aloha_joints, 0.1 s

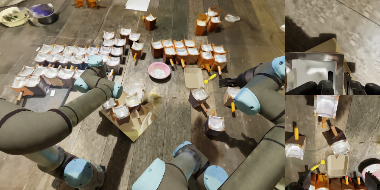R joints 44 -126 112 -96 -70 -42, 377 -371 400, 46 1 -89, 0 100 1, 88. L joints 71 -86 118 -119 -93 48, 462 274 111, -5 -2 -100, 91 41 -6, 20. Camera -101 21 1009, 55 2 -83, 5 -100 1
[1.239, -1.507, 2.057, -2.080, -1.620, 0.829, 0.23, 0.767, -2.198, 1.949, -1.670, -1.227, -0.729, 1.00]

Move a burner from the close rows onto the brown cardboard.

[1.239, -1.512, 2.052, -2.070, -1.620, 0.827, 0.28, 0.767, -2.198, 1.949, -1.670, -1.227, -0.729, 1.00]
